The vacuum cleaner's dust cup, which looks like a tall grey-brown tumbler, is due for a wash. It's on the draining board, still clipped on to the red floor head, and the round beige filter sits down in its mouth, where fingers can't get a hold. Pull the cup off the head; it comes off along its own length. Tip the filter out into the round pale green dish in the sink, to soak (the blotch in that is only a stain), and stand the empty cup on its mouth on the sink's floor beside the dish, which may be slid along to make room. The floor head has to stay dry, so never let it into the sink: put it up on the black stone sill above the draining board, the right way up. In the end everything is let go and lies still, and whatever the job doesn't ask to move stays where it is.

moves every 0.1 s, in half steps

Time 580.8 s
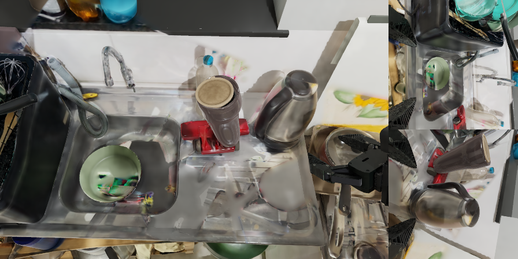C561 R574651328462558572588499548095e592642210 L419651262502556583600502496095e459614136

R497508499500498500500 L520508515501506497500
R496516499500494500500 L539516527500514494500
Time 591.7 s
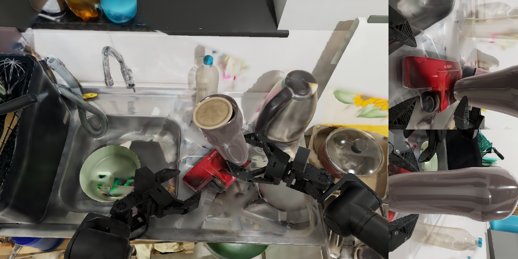C561 R521677336413513547548498588079e616629241 L500698320571541557568476431095e439645202

L506504506e491496509
L503502503498500501460e488496508
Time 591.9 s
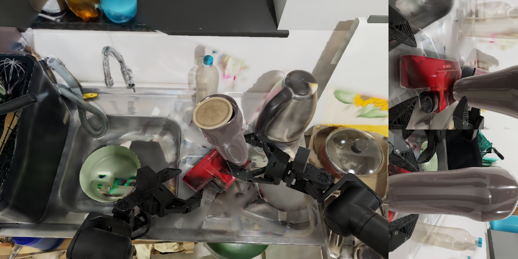C561 R521677336413513547548498588079e616629241 L501698320571541557569475432093e439645203

L497504499499500503460
L499500498501500502460
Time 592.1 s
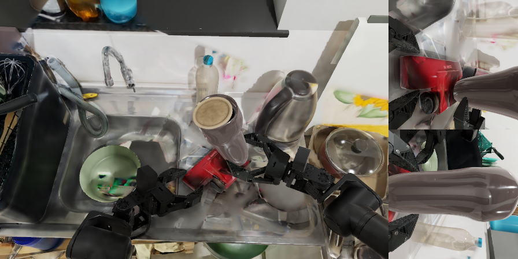C561 R521677336413513548548498588079e616629241 L501698320571541557569475432071e438645203

L499500498500500500460
L497500499500500500460
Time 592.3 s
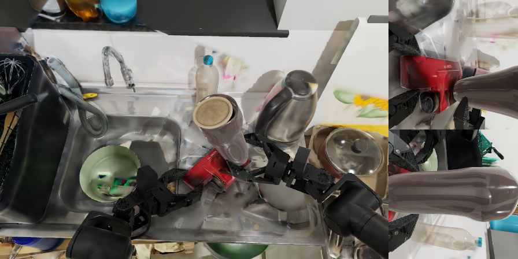C561 R521677336413513548548498588079e616629241 L501698320571541557569476432066e438645203

L499500498500500500460
L499502498500500500460
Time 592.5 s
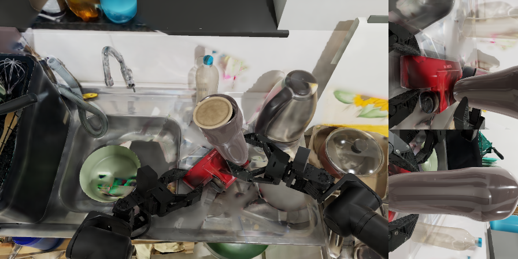C561 R521677336413513548548498588079e616630241 L501698320571541557569476432066e438645203

R499498498504500505490 L500502500
R500498500506500511490
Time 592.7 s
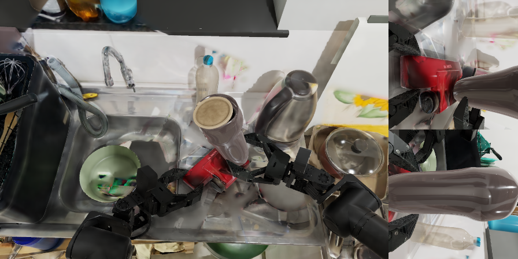C561 R521677336413512548548497588079e616630241 L501698320571541557569476431066e438645203

R500498500507498515490
R498498501508498518490
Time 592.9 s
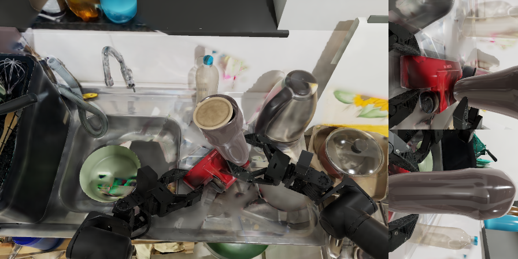C561 R521676336412504547547497588079e611633241 L502698320571541557568475431066e438645203

R498496501508500518490
R498498501508500516490
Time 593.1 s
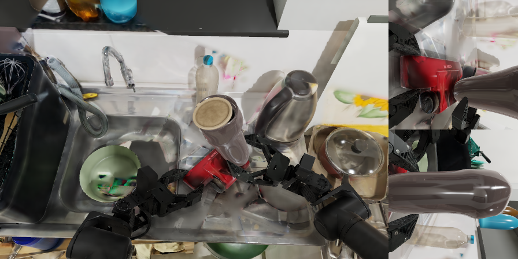C561 R521676336412497547547498588079e607636241 L502698320572541556568475431066e438645203

R499498503505500509490 Le489496504
Le489496504
